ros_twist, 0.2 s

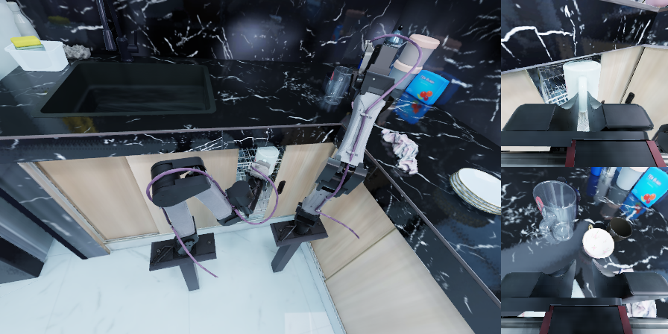R 257 -423 97, 76 -54 -36, -52 -84 18, 34. L 174 -82 -153, 83 -52 22, -53 -85 -2, 13. Camera -331 150 416, 65 -24 -72, -22 -97 11

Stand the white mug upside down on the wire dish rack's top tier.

right_twist: {linear: {x: 0.000, y: 0.000, z: 0.000}, angular: {x: 0.00, y: 0.00, z: 0.00}}
right_gripper: {position: 0.034}
left_twist: {linear: {x: 0.024, y: -0.001, z: 0.003}, angular: {x: -0.01, y: -0.04, z: 0.06}}
left_gripper: {position: 0.000}
